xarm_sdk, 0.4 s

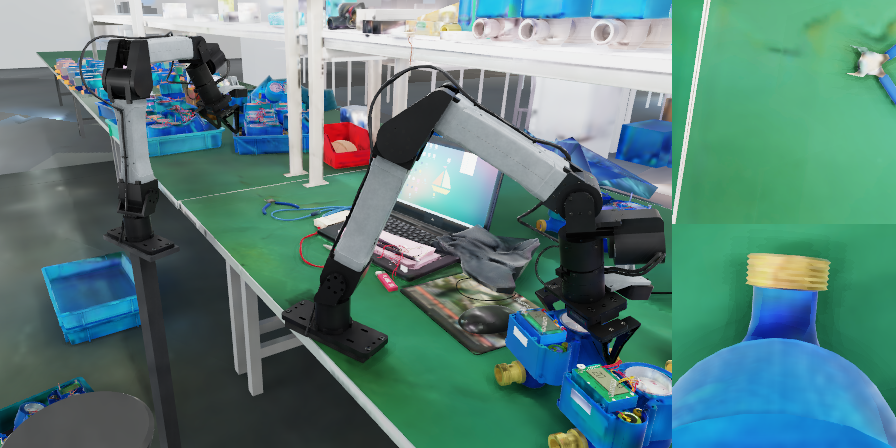R 161 -686 74, 24 -13 -96, -54 -84 -2, 97. L 359 390 232, 40 -8 -91, -17 -99 1, 98. Camera -626 -832 544, 72 59 -37, 64 -77 0
right.set_servo_cartesian([160.9, -685.8, 74.3, -179.1, -15.6, -32.9])
right.set_gripper_position(839)
left.set_servo_cartesian([359.2, 389.6, 231.7, 179.4, -24.3, -9.3])
left.set_gripper_position(847)

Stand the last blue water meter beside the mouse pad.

right.set_servo_cartesian([162.6, -684.6, 99.2, -178.7, -15.9, -32.9])
right.set_gripper_position(850)
left.set_servo_cartesian([359.2, 389.6, 231.6, 179.5, -24.3, -9.4])
left.set_gripper_position(846)
